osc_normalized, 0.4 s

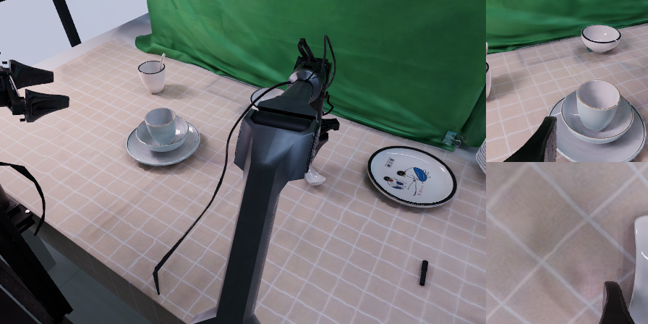R 490 -161 38, 11 0 -99, 75 -65 8, 37. L 180 229 228, 89 -34 -30, -36 -93 0, 95. Camera -111 -401 604, 60 41 -69, 57 -82 0

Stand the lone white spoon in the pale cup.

[0.009, 0.002, -0.077, 0.003, 0.025, 0.005, 0.27, 0.000, 0.000, 0.000, 0.000, 0.000, 0.000, -0.94]
